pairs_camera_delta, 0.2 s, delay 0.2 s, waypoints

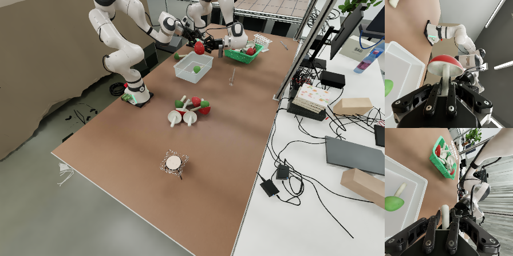R 76 -683 1218, 87 33 37, 48 -38 -79, 37. L 63 -647 1199, -99 3 10, -10 -52 -85, 18. Camera 874, -2 -59 -80

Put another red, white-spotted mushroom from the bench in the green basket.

R: position x=-28 y=-7 z=-13 rotation rx=+0.2 ry=-0.2 rz=+0.4 grip=+42 | L: position x=+5 y=-4 z=+7 rotation rx=+0.2 ry=+0.6 rz=+0.1 grip=-18
